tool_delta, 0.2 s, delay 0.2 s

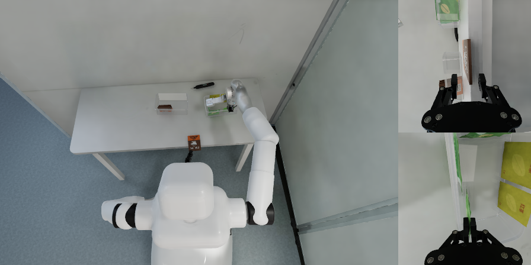R 179 1176 784, -1 96 29, -12 -29 95, 2. L -48 1241 506, 27 8 96, -2 100 -8, 31. Camera 1251, 0 89 46, 100 0 0

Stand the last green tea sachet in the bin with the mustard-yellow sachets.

R500501502500500500515 L500502528509499500499
